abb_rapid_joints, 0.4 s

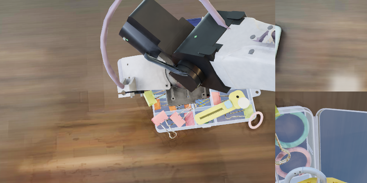R joints 47 110 71 -36 16 -47, 302 -46 44, 36 1 -93, 93 4 36, 5. L joints 14 76 97 -84 7 12, 270 354 321, 48 -1 -88, -1 -100 1, 94. Camera 12 17 707, 37 1 -93, -7 -100 -4
T_ROB_R: MoveAbsJ [47.3,109.6,70.5,-35.8,15.6,-47.2], vmax, fine, tool0;
T_ROB_R: g_MoveTo 5.0;
T_ROB_L: MoveAbsJ [13.6,75.7,97.3,-83.8,7.3,12.3], vmax, fine, tool0;
T_ROB_L: g_MoveTo 93.9;

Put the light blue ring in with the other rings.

T_ROB_R: MoveAbsJ [47.9,111.0,69.0,-33.7,15.8,-46.9], vmax, fine, tool0;
T_ROB_R: g_MoveTo 2.0;
T_ROB_L: g_MoveTo 94.0;
